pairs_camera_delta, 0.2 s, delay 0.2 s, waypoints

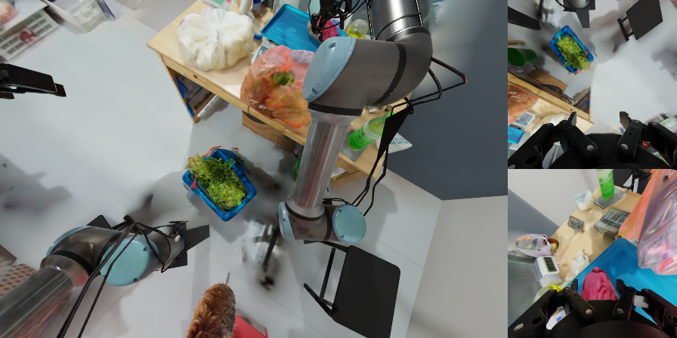R 324 -565 690, 40 40 83, -89 40 24, 82. L -436 -155 332, -13 -22 97, -99 10 -11, 88. Camera 650, 6 -27 -96

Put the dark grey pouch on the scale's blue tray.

R: position x=+64 y=+17 z=-42 rotation rx=+3.8 ry=+3.5 rz=+17.7
